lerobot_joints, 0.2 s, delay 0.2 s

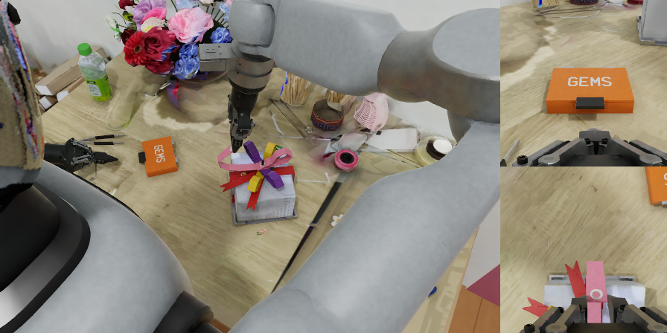R joints 40 81 -81 87 37 -25 -68, 408 74 217, -11 13 -99, 76 64 -1, 19. L joints 127 -32 -53 -90 -45 -18 43, 324 400 41, 65 -60 -47, -68 -74 0, 0. Camera -14 -225 848, 50 31 -81, 52 -85 0
{"right_j1.pos": 40.4, "right_j2.pos": 80.6, "right_j3.pos": -80.6, "right_j4.pos": 86.9, "right_j5.pos": 36.6, "right_j6.pos": -25.3, "right_j7.pos": -67.9, "right_grip.pos": 19, "left_j1.pos": 126.8, "left_j2.pos": -32.0, "left_j3.pos": -53.3, "left_j4.pos": -90.5, "left_j5.pos": -44.5, "left_j6.pos": -18.4, "left_j7.pos": 42.9, "left_grip.pos": 0}

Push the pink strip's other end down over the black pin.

{"right_j1.pos": 34.4, "right_j2.pos": 73.6, "right_j3.pos": -79.8, "right_j4.pos": 81.8, "right_j5.pos": 39.1, "right_j6.pos": -12.3, "right_j7.pos": -69.1, "right_grip.pos": 9, "left_j1.pos": 126.8, "left_j2.pos": -32.0, "left_j3.pos": -53.3, "left_j4.pos": -90.5, "left_j5.pos": -44.5, "left_j6.pos": -18.4, "left_j7.pos": 42.9, "left_grip.pos": 0}
